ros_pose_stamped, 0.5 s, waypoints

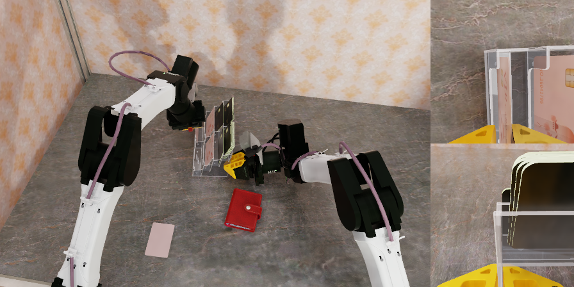R 436 72 44, -15 97 -20, 99 15 1, 2. L 559 186 54, 38 -17 -91, 15 -96 25, 10. Camera -193 -1 868, 64 11 -76, 17 -99 0
right_pose: {position: {x: 0.4364, y: 0.0724, z: 0.0443}, orientation: {x: -0.501, y: -0.589, z: -0.417, w: 0.478}}
right_gripper: {position: 0.0023}
left_pose: {position: {x: 0.5586, y: 0.1859, z: 0.0540}, orientation: {x: 0.972, y: 0.099, z: 0.186, w: 0.107}}
left_gripper: {position: 0.0099}

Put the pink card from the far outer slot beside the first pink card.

right_pose: {position: {x: 0.4366, y: 0.0724, z: 0.0443}, orientation: {x: -0.501, y: -0.589, z: -0.417, w: 0.478}}
right_gripper: {position: 0.0000}
left_pose: {position: {x: 0.5599, y: 0.1853, z: 0.0568}, orientation: {x: 0.970, y: 0.099, z: 0.190, w: 0.111}}
left_gripper: {position: 0.0002}
